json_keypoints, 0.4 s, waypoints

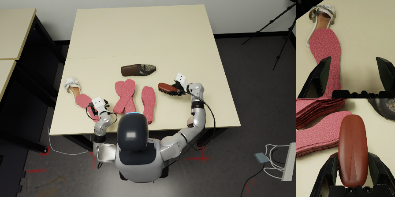R 367 -194 149, 38 72 -58, 88 -47 -1, 43. L 331 247 87, 81 42 -40, 45 -89 -3, 69. Camera -139 -43 1031, 46 -1 -89, -5 -100 -1
{"right": {"points": [321.9, -280.7, 218.7, 339.6, -179.6, 149.1, 395.0, -209.0, 148.6]}, "left": {"points": [233.0, 196.6, 135.1, 350.7, 207.3, 85.9, 310.9, 286.9, 88.6]}}

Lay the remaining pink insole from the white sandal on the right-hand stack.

{"right": {"points": [321.7, -280.1, 218.6, 358.5, -189.1, 148.9, 376.1, -198.5, 148.8]}, "left": {"points": [232.0, 245.9, 96.6, 345.8, 266.8, 41.3, 297.2, 343.0, 44.0]}}
